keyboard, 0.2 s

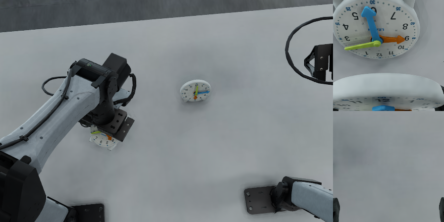R 343 500 257, -5 88 47, 99 0 10, 98. L -165 719 158, -10 97 -21, 91 0 -41, 93. Camera 802, 0 96 28, 100 0 0

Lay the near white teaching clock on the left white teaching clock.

L> x10
